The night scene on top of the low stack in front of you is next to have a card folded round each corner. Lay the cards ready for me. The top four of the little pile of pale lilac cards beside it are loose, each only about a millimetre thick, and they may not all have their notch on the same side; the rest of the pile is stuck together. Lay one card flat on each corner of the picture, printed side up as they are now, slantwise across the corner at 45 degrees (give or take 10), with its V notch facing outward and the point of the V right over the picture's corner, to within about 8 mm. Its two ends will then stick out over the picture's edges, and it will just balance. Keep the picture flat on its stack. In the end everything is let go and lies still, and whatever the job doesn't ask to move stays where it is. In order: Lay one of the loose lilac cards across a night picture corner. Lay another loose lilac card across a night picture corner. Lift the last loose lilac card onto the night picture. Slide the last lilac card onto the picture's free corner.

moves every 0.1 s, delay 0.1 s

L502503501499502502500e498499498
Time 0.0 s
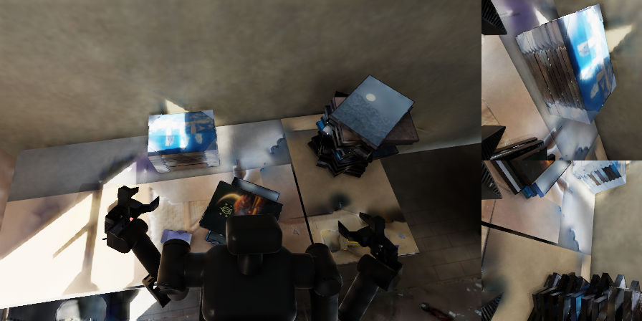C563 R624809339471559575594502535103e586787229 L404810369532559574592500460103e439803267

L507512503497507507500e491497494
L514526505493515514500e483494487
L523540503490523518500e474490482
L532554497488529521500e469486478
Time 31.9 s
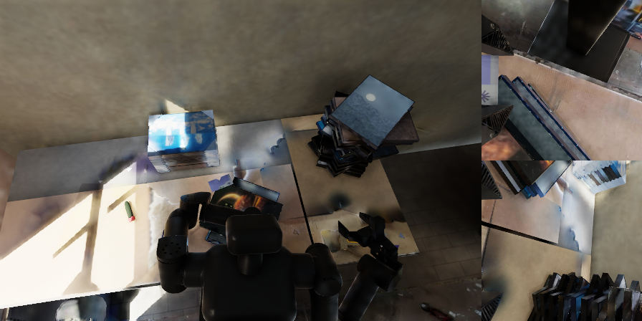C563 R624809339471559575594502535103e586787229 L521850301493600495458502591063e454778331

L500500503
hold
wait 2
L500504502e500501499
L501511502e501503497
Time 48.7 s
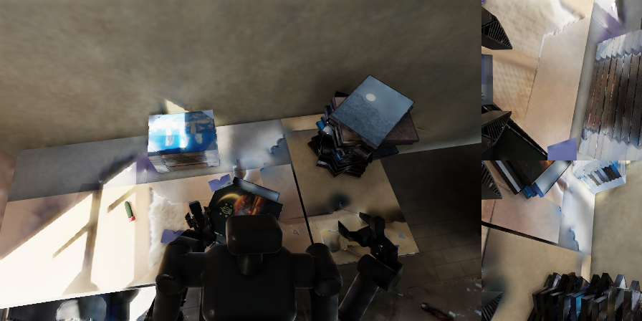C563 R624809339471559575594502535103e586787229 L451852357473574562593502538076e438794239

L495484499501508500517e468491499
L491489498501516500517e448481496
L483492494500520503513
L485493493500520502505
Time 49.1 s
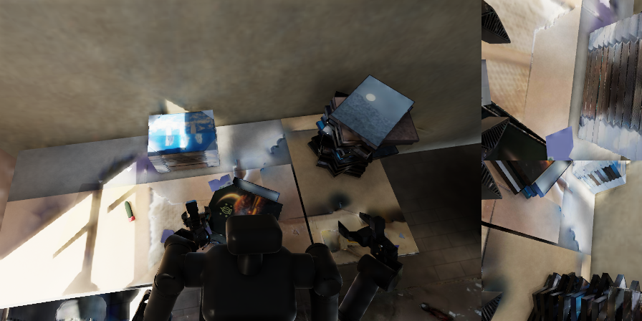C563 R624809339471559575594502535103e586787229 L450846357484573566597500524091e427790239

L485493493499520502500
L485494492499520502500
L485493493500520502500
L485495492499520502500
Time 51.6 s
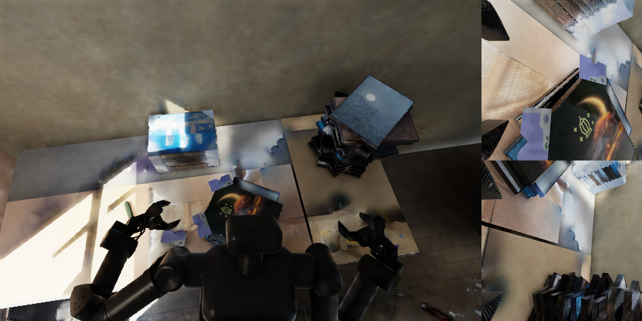C563 R624809339471559575594502535103e586787229 L429841352557570544550512414093e392761246

L503541480499524506500e514536520
L507544473496526506500e514534524
L508544470493526506500e513531526
L506539471492524505500e512527527
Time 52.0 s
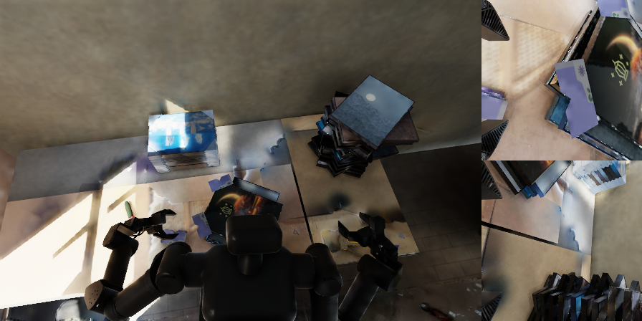C563 R624809339471559575594502535103e586787229 L430859339562577516513510401093e397774253

L504532475493521505500e511521524
L502523482495516504500e508515519
L502513491497509502500e505509512
L501505498499503501500e502504506
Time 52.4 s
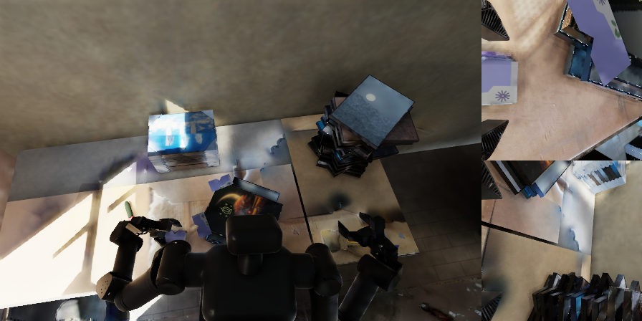C563 R624809339471559575594502535103e586787229 L430871328557582492485501401093e401781260

hold
hold
hold
hold
L502500500500500500460
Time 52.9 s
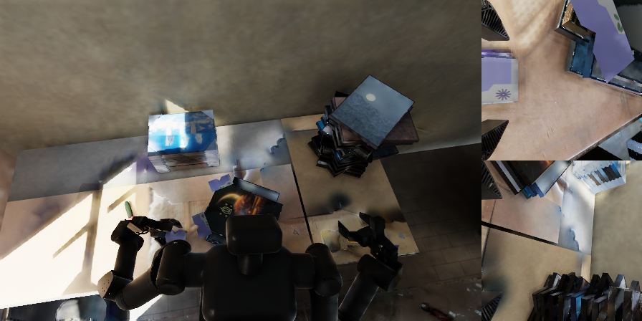C563 R624809339471559575594502535103e586787229 L430872328556582490483500401093e402782261

L503501500500500500460
L503502500500500500460
L504502500500500500460
L504502500500499500460
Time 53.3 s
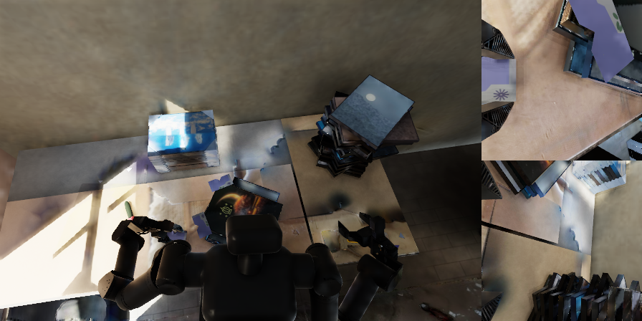C563 R624809339471559575594502535103e586787229 L431872328556582490483500401049e402782261

L504501500500499500463
L504502499500500500477
L504502499500500500490
L503502499
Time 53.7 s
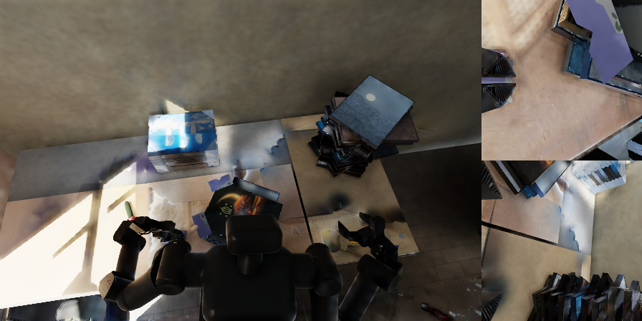C563 R624809339471559575594502535103e586787229 L433873328556582491483500401006e403783261

L503502499
L504502499
L504502499
L502502499
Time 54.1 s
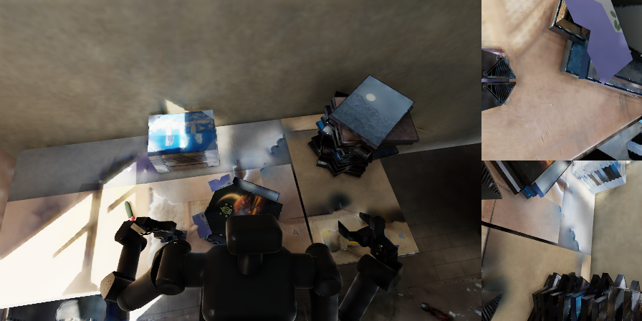C563 R624809339471559575594502535103e586787229 L434874328556582491483500401003e403783260

L501502499
hold
L500502500
L500502500
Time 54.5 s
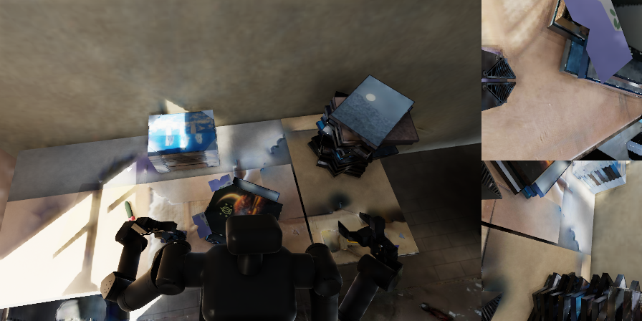C563 R624809339471559575594502535103e586787229 L435874327556582491483500401003e404783260

L500502500
L500502500
L500502501
L500502501
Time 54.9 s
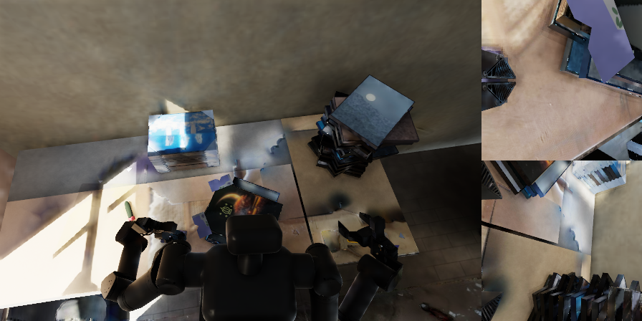C563 R624809339471559575594502535103e586787229 L435875327556582490483500401003e404784261

L500502501
L500502500
L500502500
L500502500
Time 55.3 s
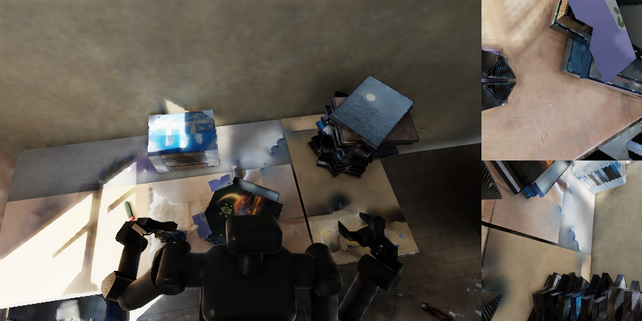C563 R624809339471559575594502535103e586787229 L435875327556582491483500401003e404784261

L500500500
hold
L500499500
hold
L501498499
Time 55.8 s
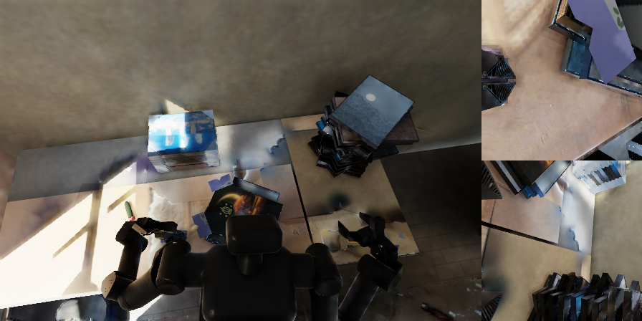C563 R624809339471559575594502535103e586787229 L435875327556582491483500401003e404784261

L503497499
L509498498
L513501497
L514502496
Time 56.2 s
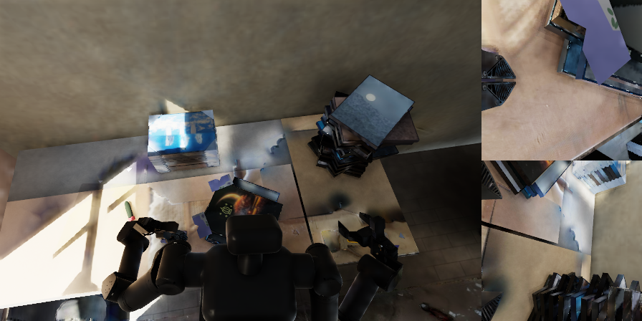C563 R624809339471559575594502535103e586787229 L437875327556582491484500401003e404784260

L509503497
L505504498
L500503500
L496502501
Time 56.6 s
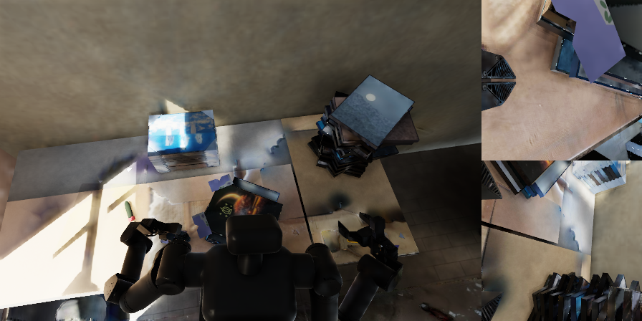C563 R624809339471559575594502535103e586787229 L440876326556582491483500401003e405784259

L494501502
L493500501
L493499501
L493500501
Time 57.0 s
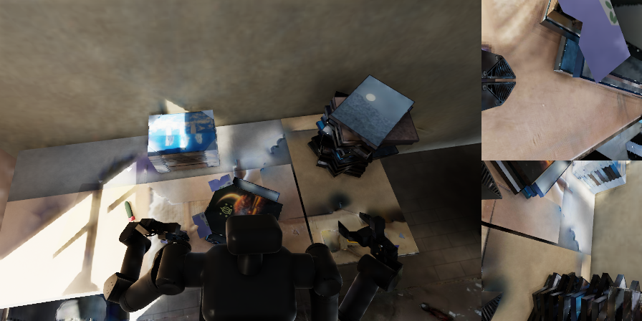C563 R624809339471559575594502535103e586787229 L438876326557582491483500401003e405784260

L491500502
L489500502
L488500502
L488500501
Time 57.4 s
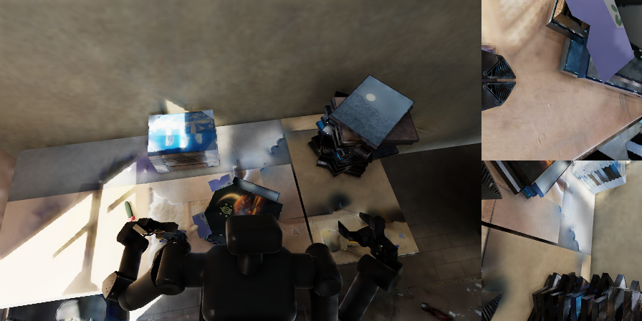C563 R624809339471559575594502535103e586787229 L435876327557582491483500401003e404784261

L488500501
L487500501
L491498501
L495495501
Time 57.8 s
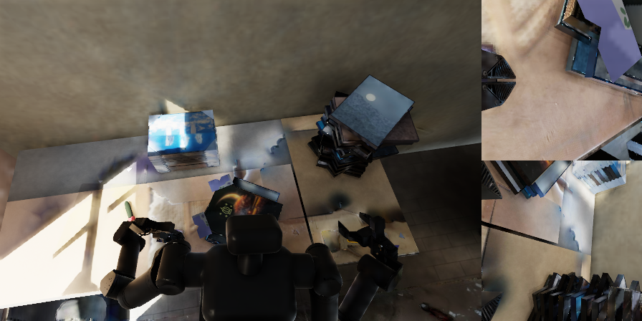C563 R624809339471559575594502535103e586787229 L432876327557582491483500401003e403783263

L492492501500500500540
L486490501500500500540
L481489502500500501540
L481489501500500501540
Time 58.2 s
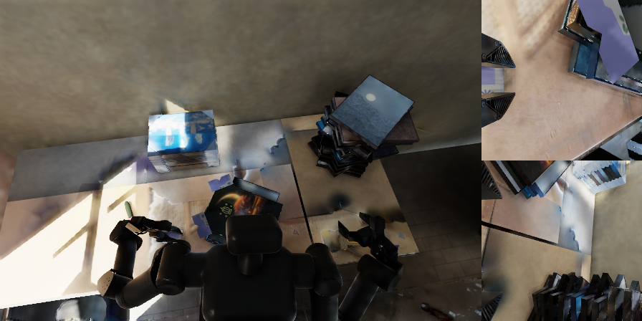C563 R624809339471559575594502535103e586787229 L428872329557582491483500401037e401782263

L488494500500500500540
L495499499499500500539
L499500500499500500524
L499500501500500500512
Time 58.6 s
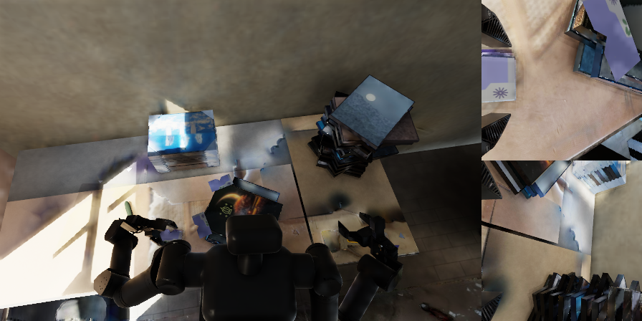C563 R624809339471559575594502535103e586787229 L424870329557582490483500401085e400780264

hold
hold
hold
hold
L494500501500500501460
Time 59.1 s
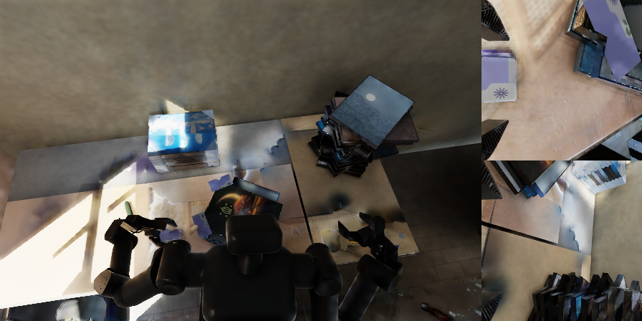C563 R624809339471559575594502535103e586787229 L424870329556582490483500401093e400780264

L488501502500500502460
L485501502500500502460
L485501502500500502460
L485501503500499502460
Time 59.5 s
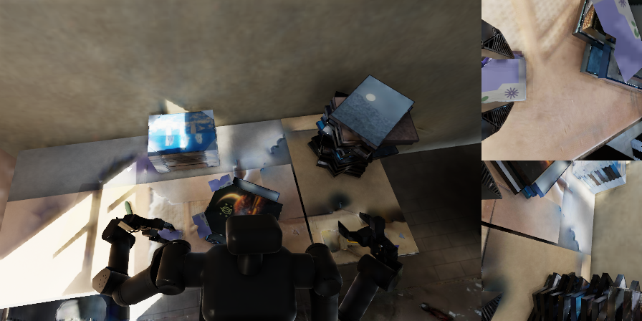C563 R624809339471559575594502535103e586787229 L420871330555583490483500401049e399780266

L485502503501500502463
L485502502501500502477
L485501502500500502490
L485501503
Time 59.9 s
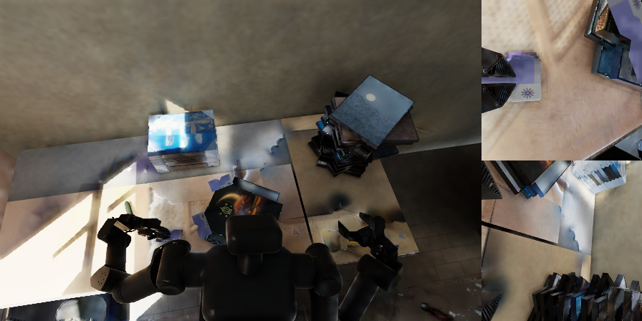C563 R624809339471559575594502535103e586787229 L414871331553584491484500401006e398779268

L484501503500500502500
L484501503
L485501503500500502500
L485502503500499503500
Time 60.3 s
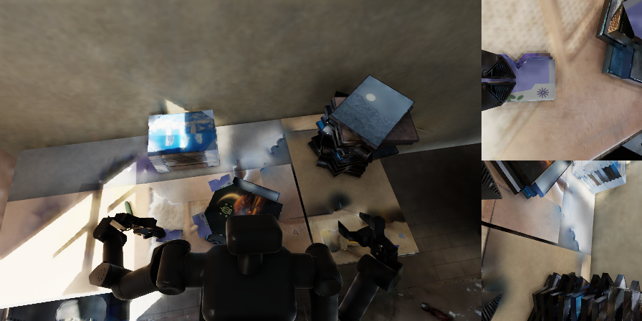C563 R624809339471559575594502535103e586787229 L408872332551586491483500401003e397778272

L485501503
L485501502501500502500
L485501504
L485501503500500502500
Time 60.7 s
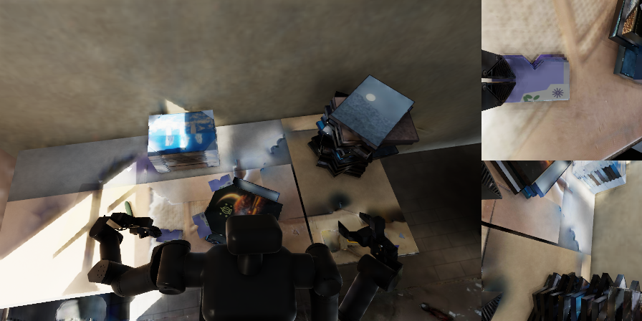C563 R624809339471559575594502535103e586787229 L402872333549587492484500401003e397778275

L485501504
L486504504
L487507503
L489508505
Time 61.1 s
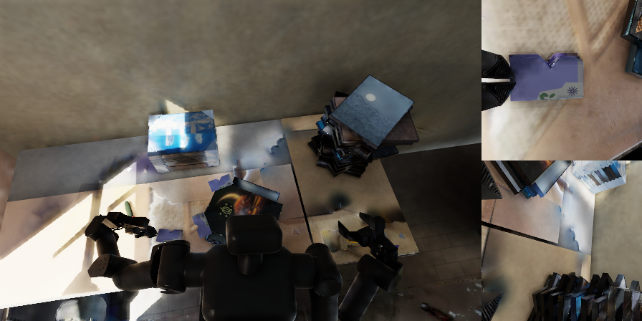C563 R624809339471559575594502535103e586787229 L396874333547588491483499401003e397777282

L491508506
L495509507e506495539
L498510509e506495532
L501508509
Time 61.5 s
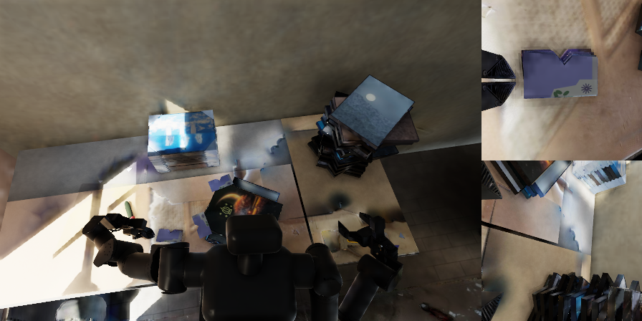C563 R624809339471559575594502535103e586787229 L392879332546589491483498401003e399776295

L507502509
L510501501
L512501498
L513501498
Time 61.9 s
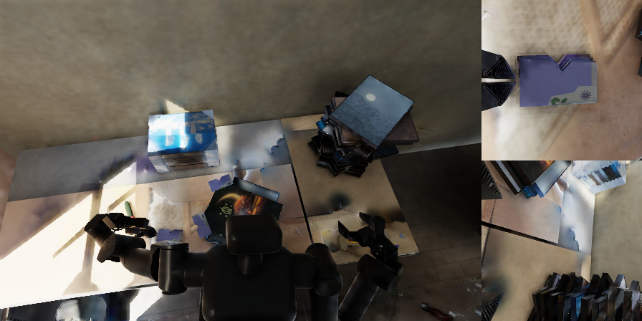C563 R624809339471559575594502535103e586787229 L395880334547588492484500401003e401776299

L513500500e496516439
L514499503e495518426
L521500486e496515431
L522502478497502500500e499508452
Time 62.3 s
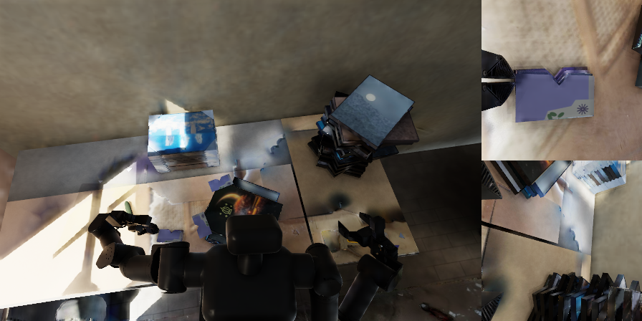C563 R624809339471559575594502535103e586787229 L398880338547588495486502401003e400779290

L507502486
L495500494
L494489499
L497479501
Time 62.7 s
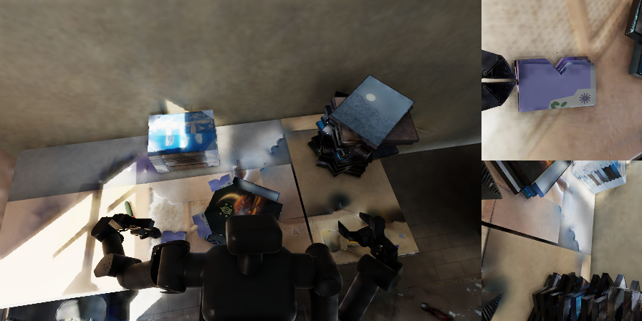C563 R624809339471559575594502535103e586787229 L401879333547588492484500401003e399780281

L505485497500501499500
L511495492499501497500
L515498494499500495500
L515498496499500495500
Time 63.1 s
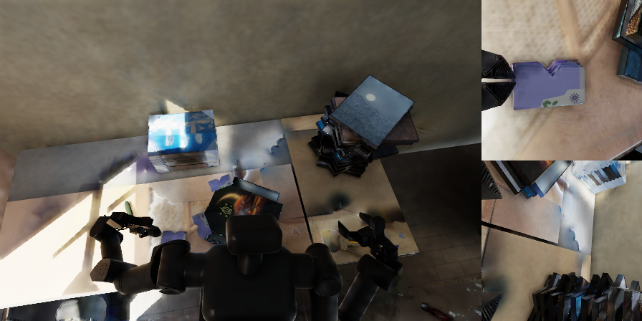C563 R624809339471559575594502535103e586787229 L403874333549587492484500401003e398779276

L515498496499500496500
L516497496500501496500
L516497495500501495500
L512499496499500496500
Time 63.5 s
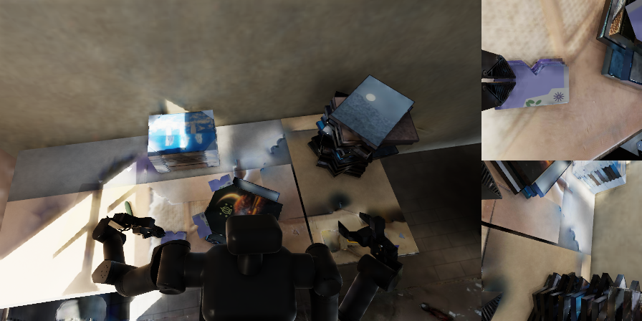C563 R624809339471559575594502535103e586787229 L409872332555583491484500401003e399780274

L511500497
L514501497
L516501496
L516501496
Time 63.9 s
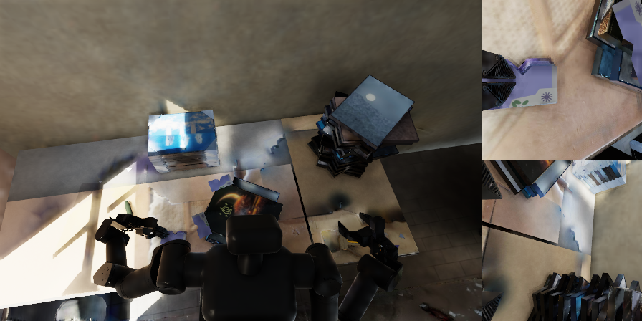C563 R624809339471559575594502535103e586787229 L413872331557582491484500401003e400781272

L516501496
L516501496
L516501496
L516501496
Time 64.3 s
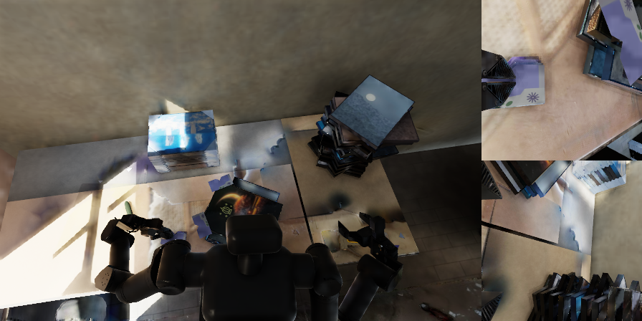C563 R624809339471559575594502535103e586787229 L419872330557582491484500401003e401782268

L510501497
L510501497
L512501498
L516501497
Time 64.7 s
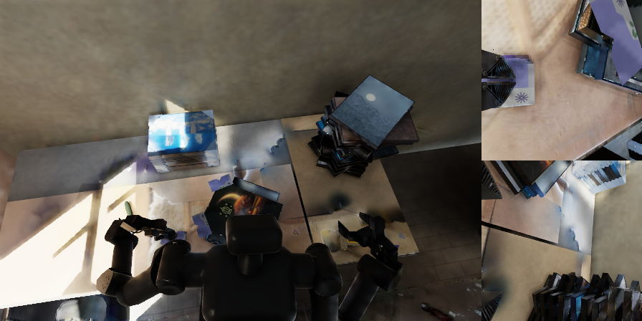C563 R624809339471559575594502535103e586787229 L424872329557582491484500401003e402782265

L516501496
L515501496
L513501497
L511500498
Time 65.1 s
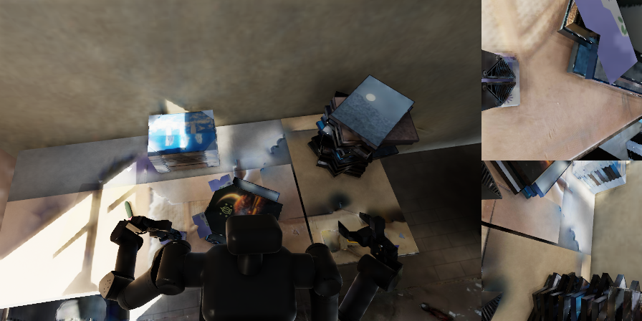C563 R624809339471559575594502535103e586787229 L430872328557582490484500401003e403783262

L511500498
L510501498
L509501498
L506500498
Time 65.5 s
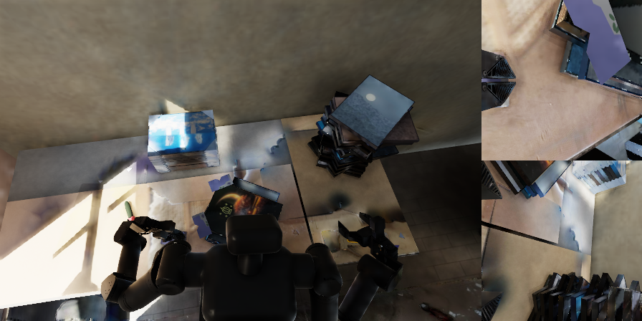C563 R624809339471559575594502535103e586787229 L434872328557582491484500401003e404784260

L506501498
L506502498
L506502498
L506502498
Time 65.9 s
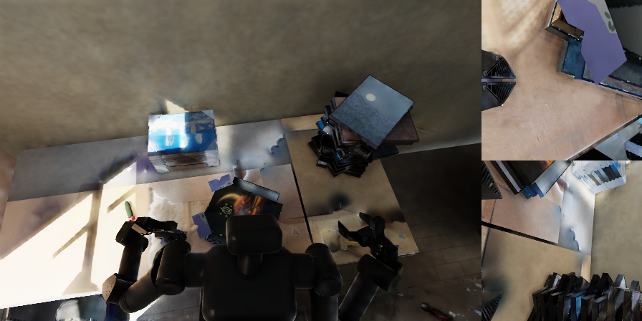C563 R624809339471559575594502535103e586787229 L436873327557582491484500401003e405784259

L506502498
L506502499
L506502499
L506501499
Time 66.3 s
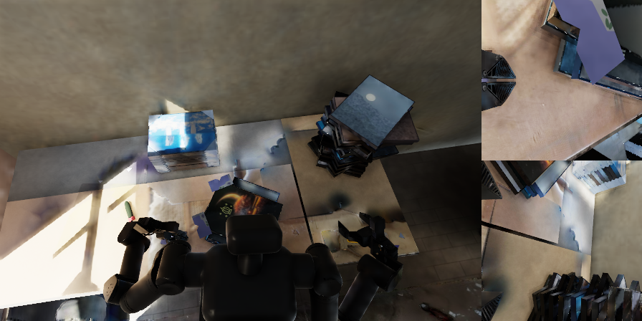C563 R624809339471559575594502535103e586787229 L437873327557582491484500401003e406785258

L505501499
L504501498
L502503498
L501505499
